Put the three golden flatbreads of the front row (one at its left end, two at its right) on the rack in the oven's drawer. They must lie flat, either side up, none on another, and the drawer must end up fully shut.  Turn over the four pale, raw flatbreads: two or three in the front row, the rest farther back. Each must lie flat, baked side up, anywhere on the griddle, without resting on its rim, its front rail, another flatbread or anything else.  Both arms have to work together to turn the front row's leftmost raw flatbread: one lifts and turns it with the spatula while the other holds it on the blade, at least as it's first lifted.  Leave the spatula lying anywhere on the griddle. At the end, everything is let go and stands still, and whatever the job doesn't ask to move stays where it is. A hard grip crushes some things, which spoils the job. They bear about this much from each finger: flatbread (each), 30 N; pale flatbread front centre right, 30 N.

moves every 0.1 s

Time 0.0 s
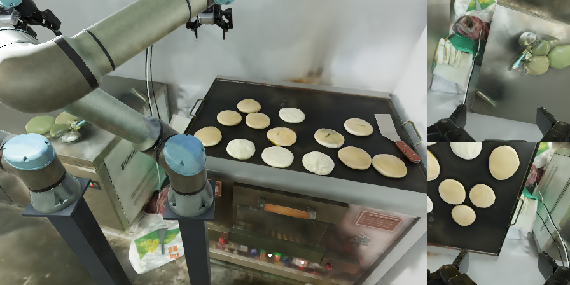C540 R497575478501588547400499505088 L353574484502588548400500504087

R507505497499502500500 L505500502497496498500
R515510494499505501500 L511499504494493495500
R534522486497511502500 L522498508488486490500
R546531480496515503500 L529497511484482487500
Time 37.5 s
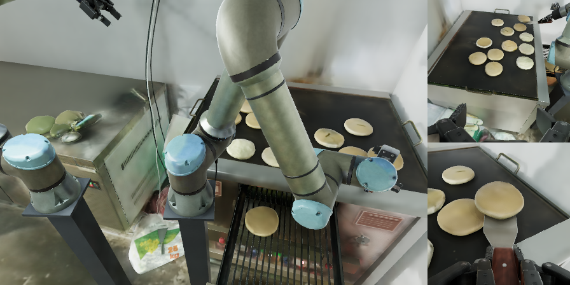C540 R625658387551566555574499432029 L409568506569572491487500401087

R442498457500495500490
R442499457500495500490
R442499457500495500490
R442500457500495500490
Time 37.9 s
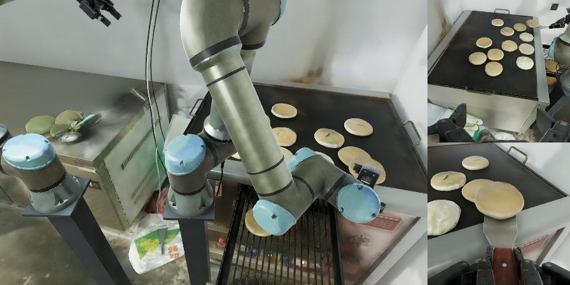C540 R604657371547566558578499437029 L409568506569572491487500401087

R442500457500495500490
R442499457499495500490
R442499458499495500490
R443499457499495500490
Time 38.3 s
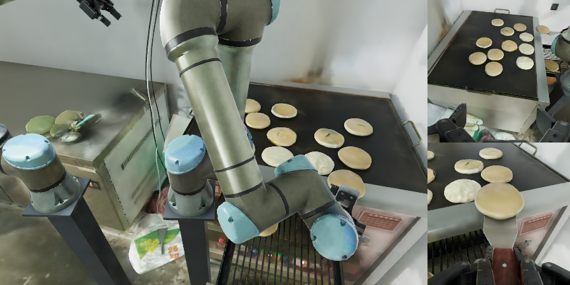C540 R583657355543567560582499443029 L409568506569572491487500401087

R443500457500495500490
R447504461500495500490
R452508466499495500490
R466523477499497500490
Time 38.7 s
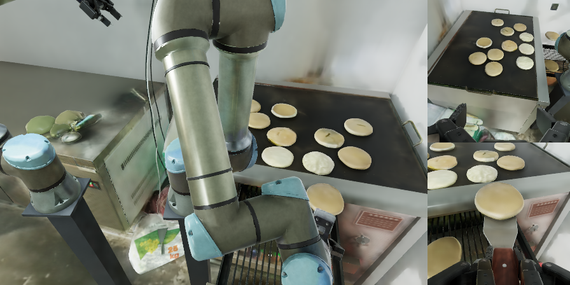C540 R564660341539567562585499448029 L409568506569572491487500401087

R476534485499498501490
R489551497499499501490
R495558502498499502490
R501559507
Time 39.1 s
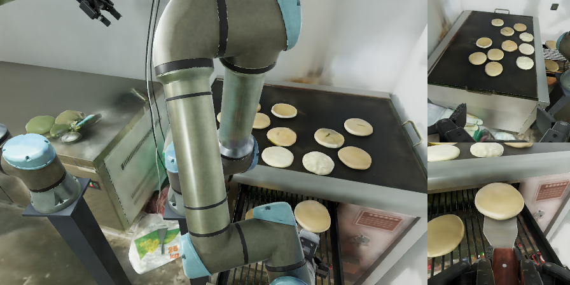C540 R560678339537570561586499449029 L409568506569572491487500401087

R501553507498500502490
R502530508494500504490
R502510507489500506490
R504488509484500509490
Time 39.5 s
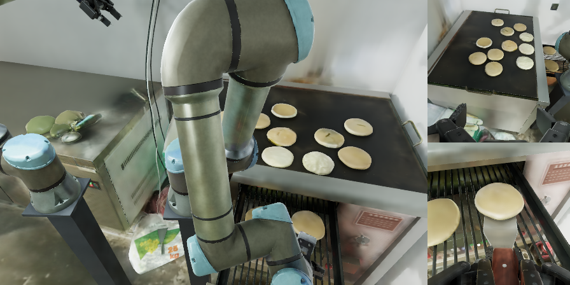C540 R561688341533577554586499449029 L409568506569572491487500401087

R505482510481500511490
R506480511482500511490
R505484509485500509490
R497491497492500505490
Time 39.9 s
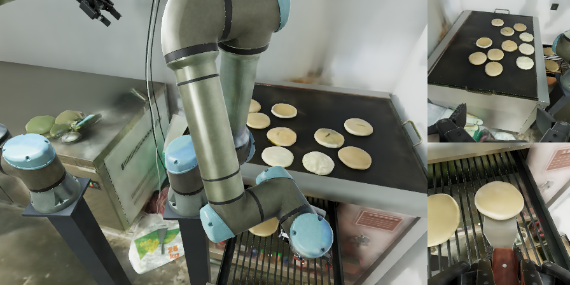C540 R563681344523590536586498449029 L409568506569572491487500401087

R490495485496500503490
R482499471
R479499465
R477500462
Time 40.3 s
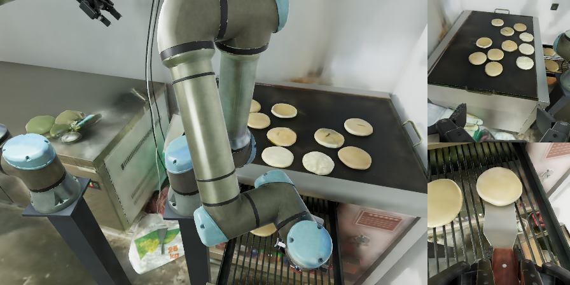C540 R557680334521591534586499449029 L409568506569572491487500401087

R477500464
R482502470505500497490
R485503476509500494490
R490504484511500493490
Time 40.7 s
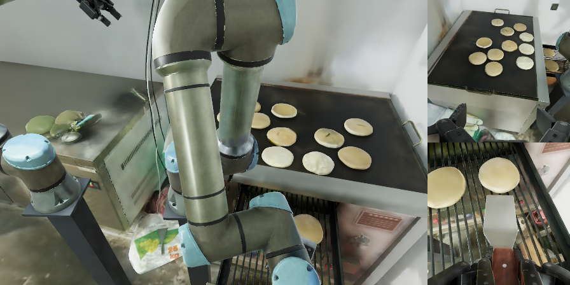C540 R550681323525588541586498449029 L409568506569572491487500401087

R492503489510500494490
R497502495506500497490
R499501498
hold
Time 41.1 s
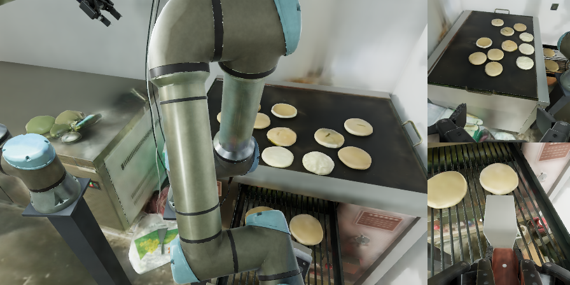C540 R549682321529584546586499449029 L409568506569572491487500401087

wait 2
R499493500
R499486500
R499466498502500498490
R499453497503500498490
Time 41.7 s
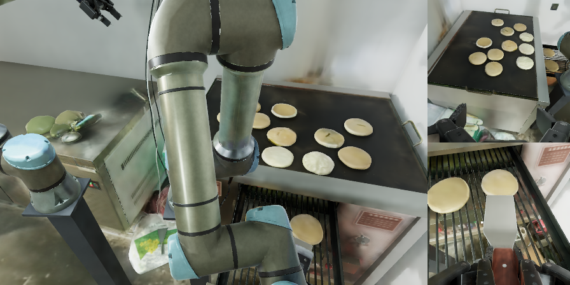C540 R549674321529583548586499449029 L409568506569572491487500401087

R500440496504500497490
R500438498503500497490
R508446508502501498490
R516457518
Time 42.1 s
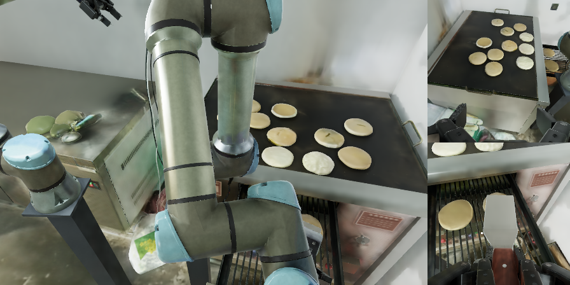C540 R550654323532580551586499449029 L409568506569572491487500401087

R531475537499503501490
R540484548497503501490
R547492559496504502490
R548492560496504503490
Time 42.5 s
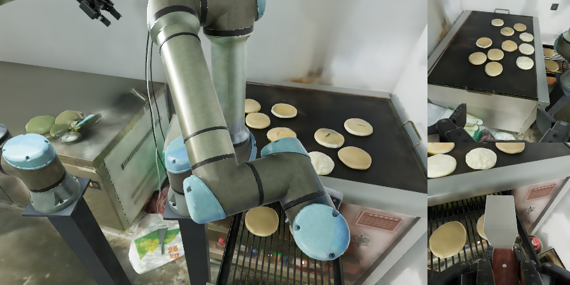C540 R564648340532582547584499445029 L409568506569572491487500401087

R548493561496504503490
R549493561496504503490
R549493561496503502490
R549493562496504502490
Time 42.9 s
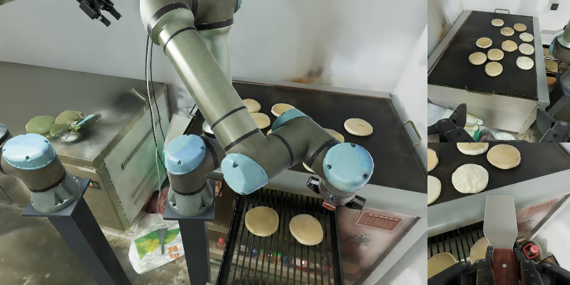C540 R582645363531586541581498441029 L409568506569572491487500401087

R545494558496503502490
R541496553497503503490
R529497536498502502490
R520497524
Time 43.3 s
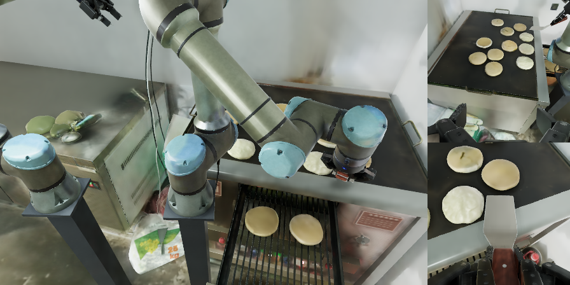C540 R595644380530588537579499439029 L409568506569572491487500401087

R508498509
R504499504
hold
hold
R501508500
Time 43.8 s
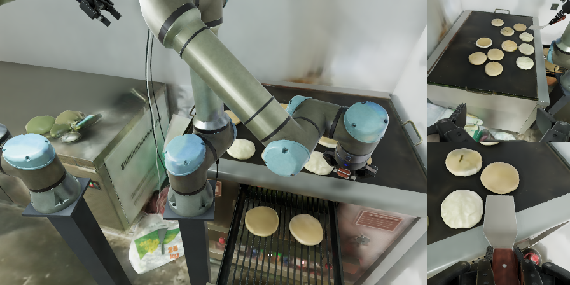C540 R597644382530588537579498439029 L409568506569572491487500401087

R502517501501500498490
R502523502
R502521503
R501518502
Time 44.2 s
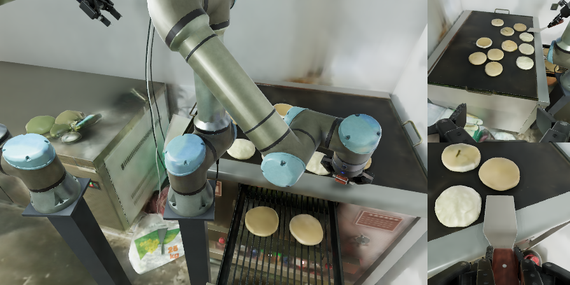C540 R598651383532587537579498439029 L409568506569572491487500401087

R500515502
R537523547508500494490
R574533593516500487490
R569531593517500488490
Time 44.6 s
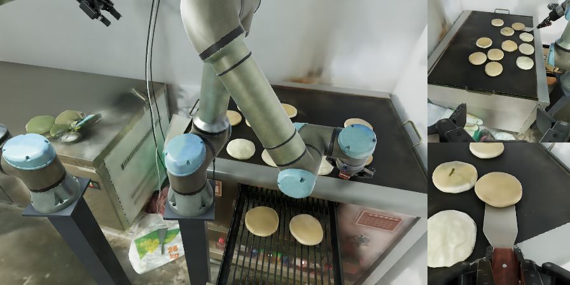C540 R613660403540579547579497438029 L409568506569572491487500401087

R540518553512500491490
R513504515510500492490
R505501506513500490490
R499486499509500493490
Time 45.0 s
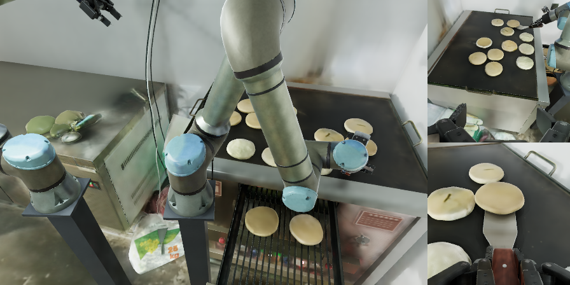C540 R619663411548566558578498438029 L409568506569572491487500401087

R500476500504500497490
R501478501
R501490500
hold
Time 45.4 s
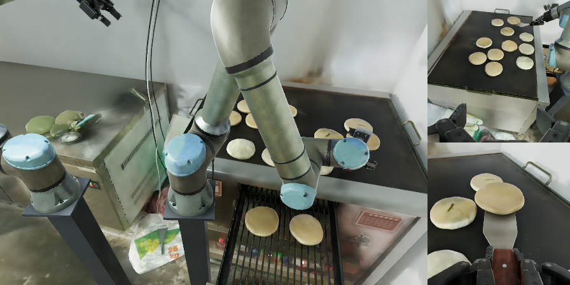C540 R619657411548565559578498438029 L409568506569572491487500401087

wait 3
R498499494500498500490
R496500487500496500490
R490499471500491499490
R486499460500488499490
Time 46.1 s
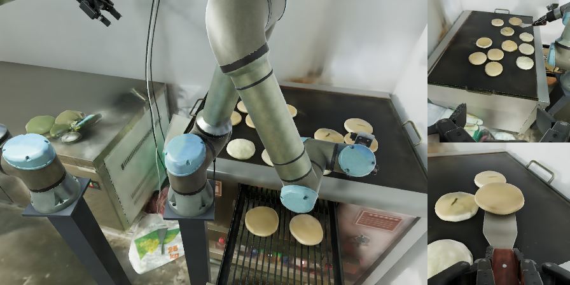C540 R617657404544565562583498444029 L409568506569572491487500401087

R482498447500484499490
R480500442500482500490
R479500436500479500490
R478500436500478500490
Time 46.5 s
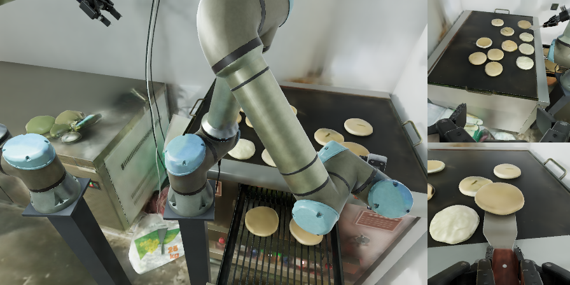C540 R610657383528564571594498465029 L409568506569572491487500401087

R478501437500478500490
R478501439500478500490
R479501442500478500490
R479501444500478500490
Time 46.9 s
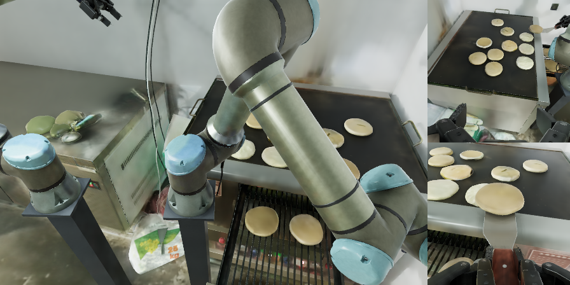C540 R602657360507565576600498493029 L409568506569572491487500401087

R479502447500478500490
R479502448500478500490
R479501451500478500490
R478501453500478500490
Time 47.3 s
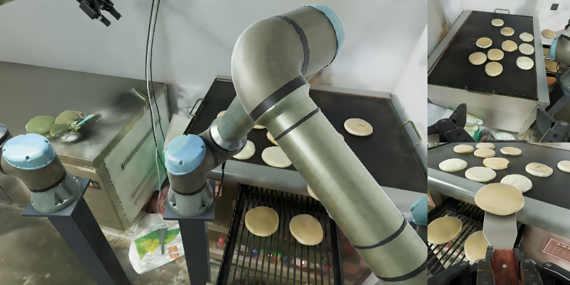C540 R595657341486565575598497521029 L409568506569572491487500401087

R477501456500478500490
R477502458500478500490
R476502461500478501490
R475502462500478501490
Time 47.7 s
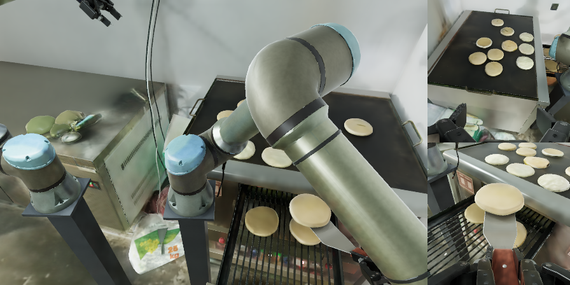C540 R587657326465565567588498548029 L409568506569572491487500401087

R475504466500479500490
R476506469500480500490
R480519479499485500490
R485529486499489500490
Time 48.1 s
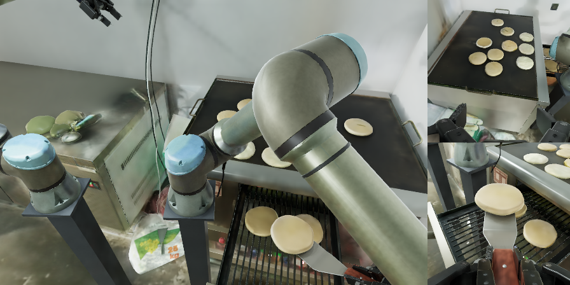C540 R579661315451566557575498566029 L409568506569572491487500401087

R492548497499494499490
R496558502499497498490
R499562507498499498490
R499558507
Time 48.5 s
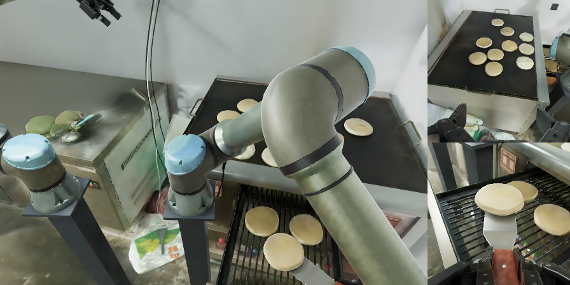C540 R578680315451569553572498569029 L409568506569572491487500401087

R499538507496500496490
R497521506493500493490
R495496508488500488490
R493485508485500486490
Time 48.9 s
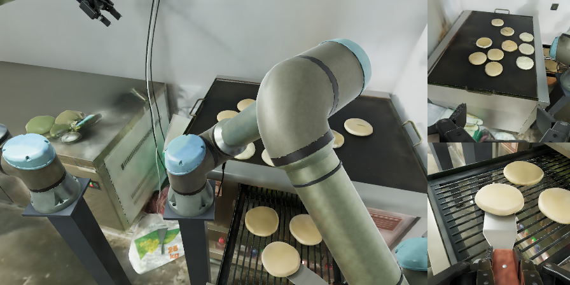C540 R576687318459579545572497570029 L409568506569572491487500401087

R494482506486500487490
R496487503489500490490
R508495491495500495490
R518497481498500498490
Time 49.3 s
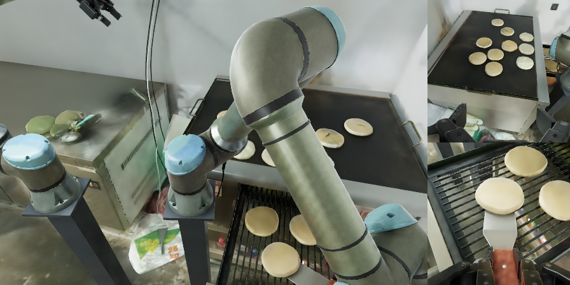C540 R577682317468588535571498570029 L409568506569572491487500401087

R528501471
R529501471
R527501473502500502490
R523500478503500503490
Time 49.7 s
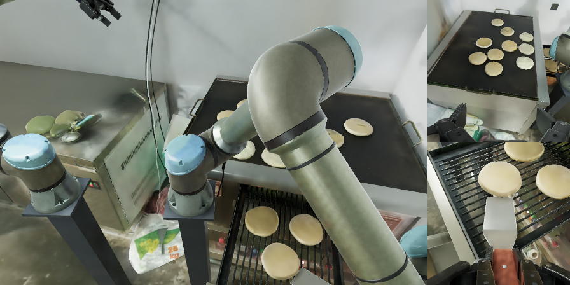C540 R587682306467587536571498570029 L409568506569572491487500401087

R516500485506500505490
R511500490507500506490
R505500495505500505490
R501501499
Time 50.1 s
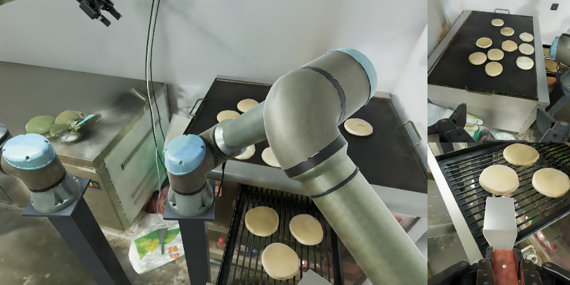C540 R591681302462583542571497570029 L409568506569572491487500401087

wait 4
R500493500
R501484499501500501490
R502462498502500502490
R503446497503500502490
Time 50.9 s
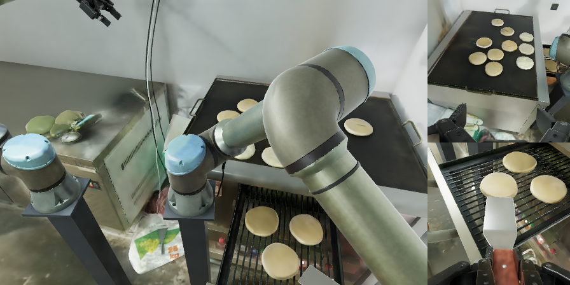C540 R591673302461581543571498570029 L409568506569572491487500401087

R505435500504500503490
R506434502504499503490
R517448519502497501490
R525461534500496499490
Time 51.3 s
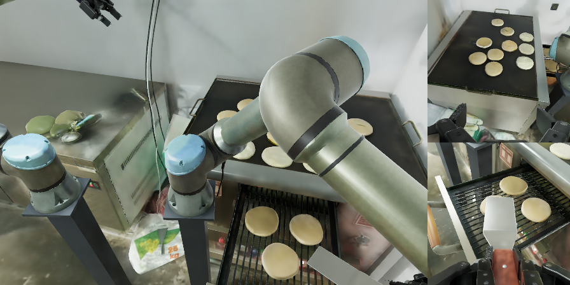C540 R595652306457578545570497571029 L409568506569572491487500401087

R539478558498494497490
R546485568497492496490
R552491579497491494490
R551491579497491494490
